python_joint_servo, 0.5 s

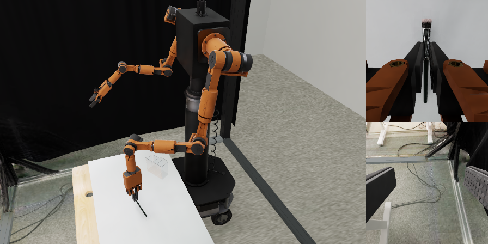R joints 111 -76 -86 -79 17 54 -8, 612 -404 228, 74 -1 -67, 0 -100 0, 73. L joints -102 -83 121 -77 -14 82 42, 449 337 61, 1 -4 -100, -94 -35 1, 7. Torso joints 60. Base. Camera 511 1368 1218, -24 -79 -56, -96 30 0
right.servo_j([1.942, -1.329, -1.506, -1.371, 0.299, 0.936, -0.133])
right.gripper.move(0.073)
left.servo_j([-1.774, -1.447, 2.112, -1.342, -0.246, 1.432, 0.729])
left.gripper.move(0.007)
torso.move(0.060)
base.move(0.000, 0.000, 0.000)

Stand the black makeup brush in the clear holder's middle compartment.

left.servo_j([-1.683, -1.354, 1.980, -1.508, -0.475, 1.356, 0.885])
left.gripper.move(0.000)
